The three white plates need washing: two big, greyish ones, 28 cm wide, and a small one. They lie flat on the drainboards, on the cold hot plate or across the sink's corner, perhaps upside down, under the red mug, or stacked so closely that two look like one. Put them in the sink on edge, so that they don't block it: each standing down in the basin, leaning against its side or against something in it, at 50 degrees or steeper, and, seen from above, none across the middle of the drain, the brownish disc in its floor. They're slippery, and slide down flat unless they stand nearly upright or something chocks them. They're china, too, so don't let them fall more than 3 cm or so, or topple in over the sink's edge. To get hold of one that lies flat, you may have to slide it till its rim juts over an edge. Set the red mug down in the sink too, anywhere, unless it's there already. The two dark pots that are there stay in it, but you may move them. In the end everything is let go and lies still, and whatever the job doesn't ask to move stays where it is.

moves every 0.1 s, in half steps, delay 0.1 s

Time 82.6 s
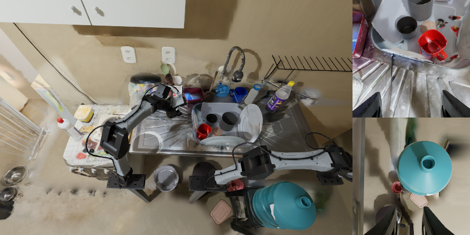C557 R669682295549587498498499400025 L512695390565571528530510405054

hold
hold
hold
hold
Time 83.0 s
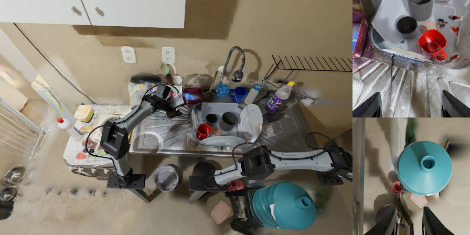C557 R669682295549587498498499400025 L512695390565571528530510405054

hold
hold
hold
hold
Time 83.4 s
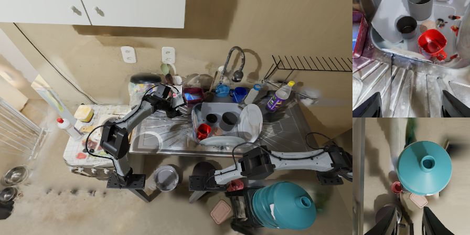C557 R669682295549587498498499400025 L512695389565571528530510405054

hold
hold
hold
hold
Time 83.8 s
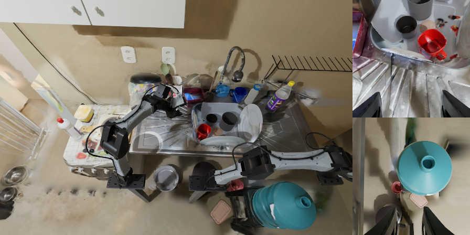C557 R669682295549587498498499400025 L512695389565571528530510405054

done
